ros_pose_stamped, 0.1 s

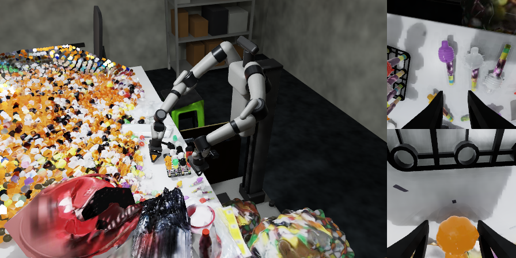R 544 -4 15, 26 3 -96, 17 98 8, 52. L 386 291 101, -7 -19 -98, -16 97 -18, 26. Camera 868 1480 1242, -30 -77 -56, -93 36 0
right_pose: {position: {x: 0.5437, y: -0.0040, z: 0.0151}, orientation: {x: 0.091, y: 0.987, z: 0.028, w: 0.131}}
right_gripper: {position: 0.0523}
left_pose: {position: {x: 0.3856, y: 0.2910, z: 0.1008}, orientation: {x: 0.076, y: -0.992, z: 0.092, w: 0.043}}
left_gripper: {position: 0.0256}

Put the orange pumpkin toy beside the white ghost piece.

right_pose: {position: {x: 0.5435, y: -0.0035, z: 0.0140}, orientation: {x: 0.091, y: 0.987, z: 0.030, w: 0.131}}
right_gripper: {position: 0.0101}
left_pose: {position: {x: 0.3856, y: 0.2913, z: 0.1009}, orientation: {x: 0.076, y: -0.992, z: 0.092, w: 0.043}}
left_gripper: {position: 0.0282}
